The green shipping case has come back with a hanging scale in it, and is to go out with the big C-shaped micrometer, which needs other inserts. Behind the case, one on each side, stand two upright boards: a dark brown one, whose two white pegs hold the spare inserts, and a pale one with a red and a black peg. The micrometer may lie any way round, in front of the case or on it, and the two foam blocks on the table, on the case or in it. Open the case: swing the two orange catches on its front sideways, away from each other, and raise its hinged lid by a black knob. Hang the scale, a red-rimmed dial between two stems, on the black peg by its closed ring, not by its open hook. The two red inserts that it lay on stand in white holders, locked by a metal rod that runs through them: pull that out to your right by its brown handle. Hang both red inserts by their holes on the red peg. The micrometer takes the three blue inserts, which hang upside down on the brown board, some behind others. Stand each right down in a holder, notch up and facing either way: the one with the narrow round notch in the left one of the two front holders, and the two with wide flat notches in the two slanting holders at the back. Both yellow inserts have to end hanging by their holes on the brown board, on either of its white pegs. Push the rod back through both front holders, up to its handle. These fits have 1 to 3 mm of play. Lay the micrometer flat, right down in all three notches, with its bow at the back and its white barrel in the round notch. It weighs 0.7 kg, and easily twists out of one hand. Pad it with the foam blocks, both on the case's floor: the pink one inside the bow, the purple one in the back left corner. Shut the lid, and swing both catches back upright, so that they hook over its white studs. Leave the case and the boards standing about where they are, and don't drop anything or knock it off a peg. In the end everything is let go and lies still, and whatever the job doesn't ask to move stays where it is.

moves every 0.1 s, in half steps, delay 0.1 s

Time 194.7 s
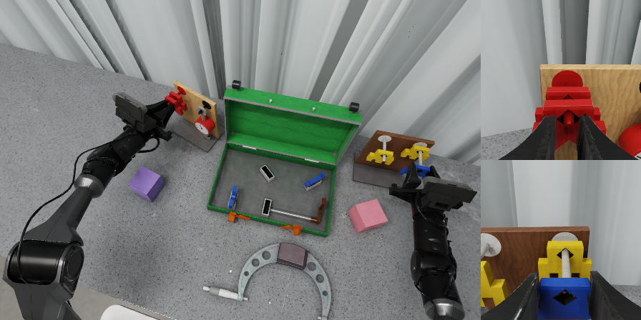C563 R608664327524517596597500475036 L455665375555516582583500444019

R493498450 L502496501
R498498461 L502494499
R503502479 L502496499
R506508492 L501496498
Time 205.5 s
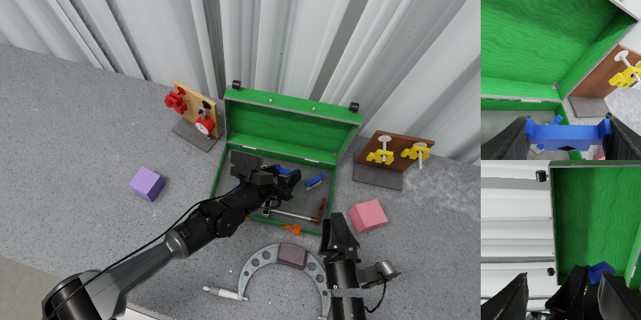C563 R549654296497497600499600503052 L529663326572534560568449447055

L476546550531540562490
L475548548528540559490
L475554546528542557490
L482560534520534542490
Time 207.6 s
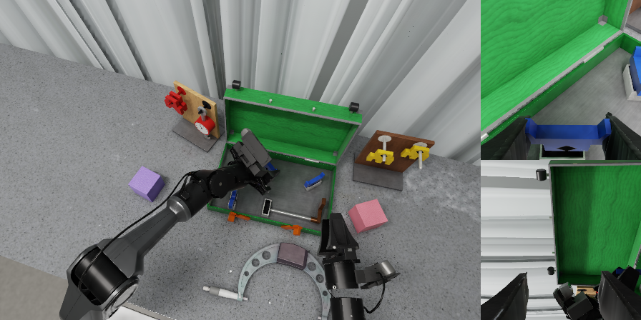C563 R548654296497497600499600503052 L522682339568557546555501417055

L497520503
L495524505
L497520503501500504490
L497516503
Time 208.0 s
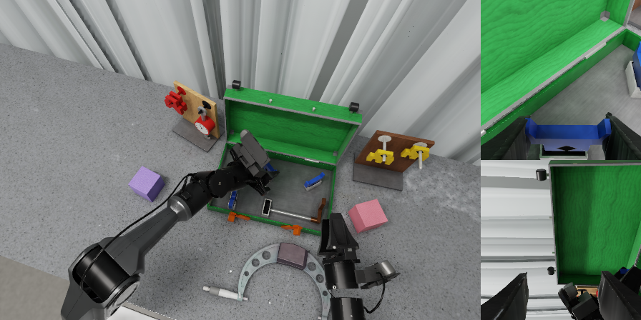C563 R548654296497497600499600503052 L522685339568557546555500417055

L498510501
L498506499
L499504498
L499504498
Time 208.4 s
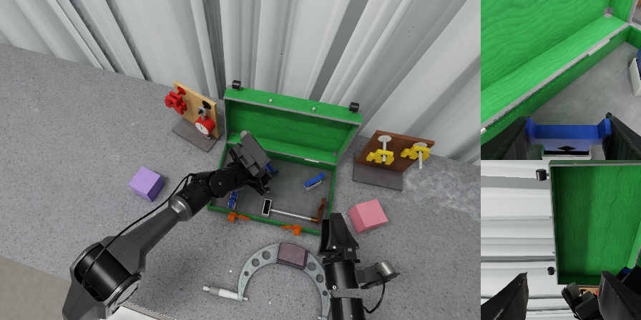C563 R548654296497497600499600503052 L521686340568557546556501417055

L499504498
L499504498
L499504498
hold
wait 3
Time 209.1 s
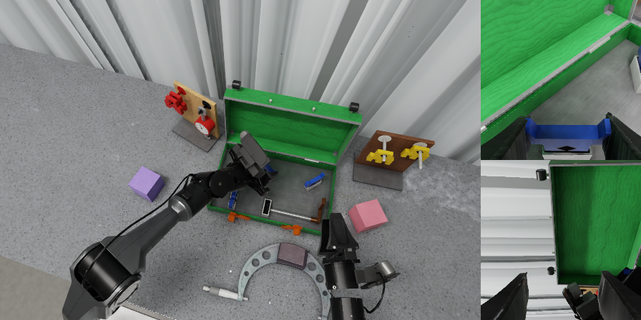C563 R548654296497497600499600503052 L521686340568558546555501417055

hold
L500506500
L500514500
L500520500
L502522499
L502526499
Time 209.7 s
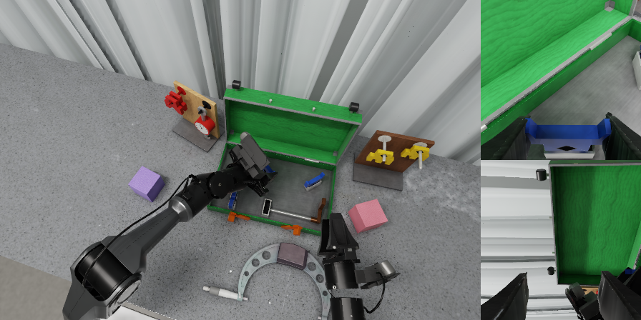C563 R548654296497497600499600503052 L521687340567557547555503417055

L501532498
L501536498
L500536500
L500526500
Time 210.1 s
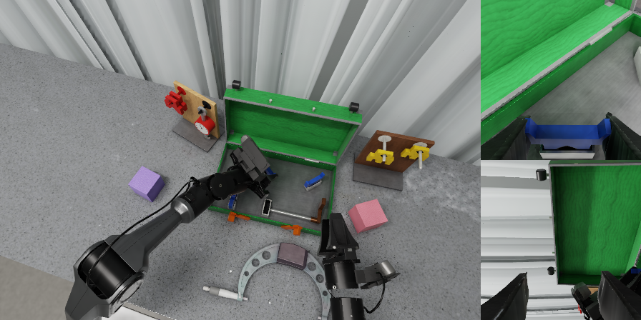C563 R548654296497497600499600503052 L522691340568557547555503417055

L498516501
L498510499
L498510499
L498510499
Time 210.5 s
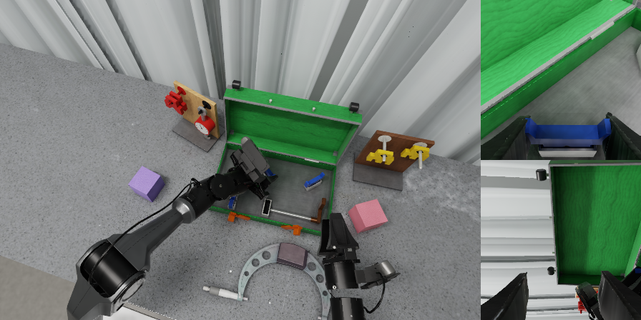C563 R548654296497497600499600503052 L522692340568557547555503417055

L498510499
L498510499
L498510499
L498510499
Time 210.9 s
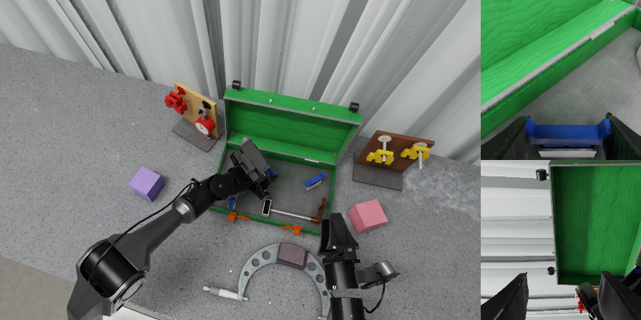C563 R548654296497497600499600503052 L522692340568557547555503417055

L498508499
L499508498
L499508498
L498508499
L499508498
L499506498
L499506498
L499506498
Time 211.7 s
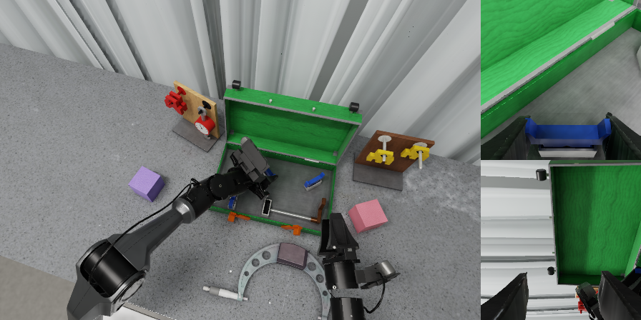C563 R548654296497497600499600503052 L522692340568557547556502417055

L499506498
L499506498
L499506498
L499504498
L499504498
L499504498
R503518512486490477484 L499504498500500500517
R507536525473478451484 L500502500500500500517
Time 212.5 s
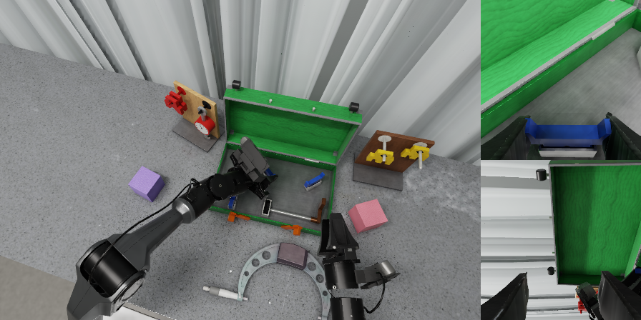C563 R549654296497497600500600503048 L522693340568557547556502417057

R507546533461472432492 L500500500500500500512
R505546534459472424500 L506474500
R509548533457476423500 L511460501507500494500
R515550531457482423500 L510462499505500495500
